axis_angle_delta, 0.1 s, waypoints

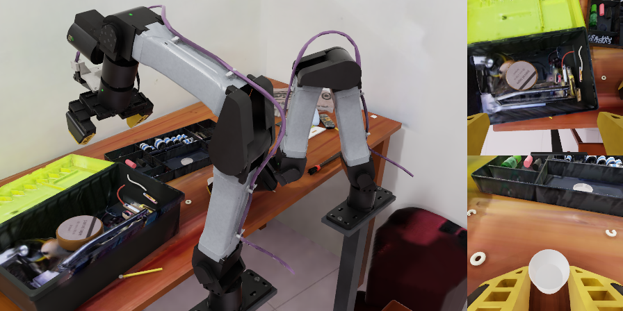R 305 -19 24, 88 13 -45, 16 -99 3, 29. L 277 276 305, 46 1 -89, 0 -100 -1, 93. Camera -482 670 733, 62 -60 -51, -69 -72 0

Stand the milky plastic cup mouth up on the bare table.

right position: 0.2 0.2 -0.8; rotation: 0.20 -0.96 0.19 2.2; gripper: 2.5
left position: 0.0 0.0 0.0
